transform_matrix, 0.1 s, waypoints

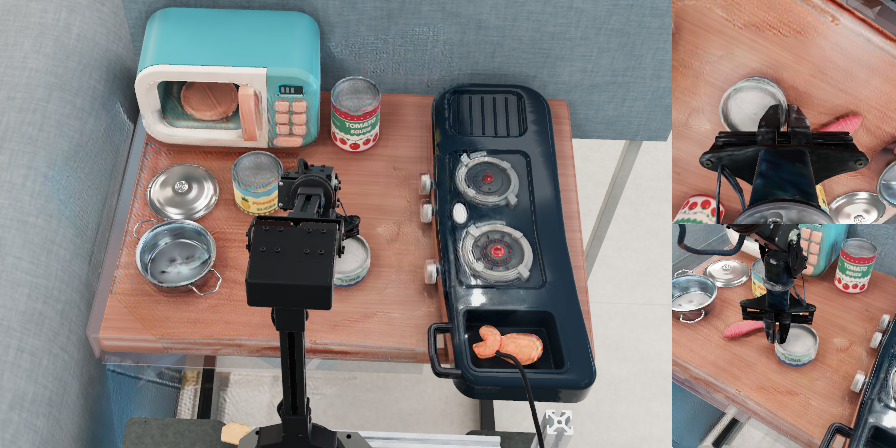R 284 11 35, 2 -1 -100, -50 87 -1, 6. Camera -374 -77 1102, 55 6 -83, 11 -99 0
matrix: -0.865 -0.501 0.018 0.284 -0.501 0.865 -0.005 0.011 -0.013 -0.014 -1.000 0.035; gripper: 0.006

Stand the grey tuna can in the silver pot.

matrix: -0.865 -0.501 0.018 0.285 -0.501 0.865 -0.005 0.011 -0.013 -0.014 -1.000 0.048; gripper: 0.000
